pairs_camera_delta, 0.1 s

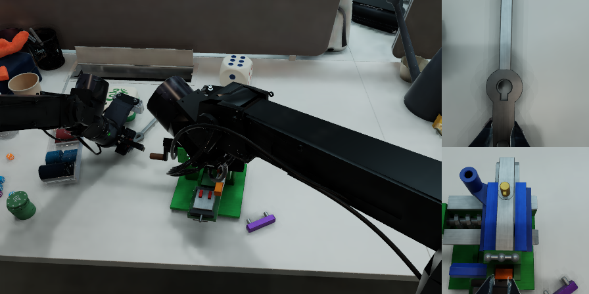R 2 10 598, 10 8 99, 99 13 -11, 14. L -225 -7 829, 25 24 94, 88 36 -32, 16. Camera 616, 0 -68 -73

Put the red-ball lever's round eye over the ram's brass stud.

R: position x=-4 y=-2 z=-2 rotation rx=-0.8 ry=+1.5 rz=-1.9 grip=-14 | L: grip=-16
